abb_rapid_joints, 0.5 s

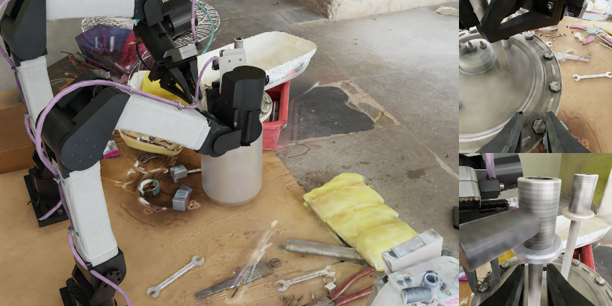R joints 11 88 53 28 -65 -9, 355 31 299, 25 97 -5, 97 -25 5, 17. L joints 7 88 78 -69 55 77, 307 86 253, 20 -80 -57, -97 -24 0, 19. Camera -86 -905 859, 35 74 -58, 90 -44 0
T_ROB_R: MoveAbsJ [10.7,87.5,53.3,27.7,-64.7,-8.9], vmax, fine, tool0;
T_ROB_R: g_MoveTo 17.1;
T_ROB_L: MoveAbsJ [6.8,87.8,77.7,-69.2,55.0,76.9], vmax, fine, tool0;
T_ROB_L: g_MoveTo 18.6;

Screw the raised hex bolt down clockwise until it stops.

T_ROB_R: MoveAbsJ [10.7,87.5,53.3,27.7,-65.0,-9.1], vmax, fine, tool0;
T_ROB_R: g_MoveTo 0.0;
T_ROB_L: MoveAbsJ [3.6,69.5,61.2,-41.2,45.0,39.1], vmax, fine, tool0;
T_ROB_L: g_MoveTo 19.4;
